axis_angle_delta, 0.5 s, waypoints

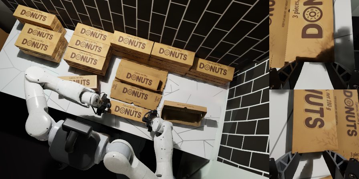R 251 -292 48, 15 35 -93, 98 5 17, 45. L 230 -1 44, 2 -34 -94, -100 -7 1, 46. Camera 120 -238 1412, 21 7 -97, 33 -94 0

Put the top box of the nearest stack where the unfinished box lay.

right position: -0.2 -0.8 -1.0; rotation: 0.87 -0.06 0.49 2.0; gripper: 4.5
left position: -0.1 0.8 -0.6; rotation: -0.93 -0.17 -0.32 2.3; gripper: 4.5
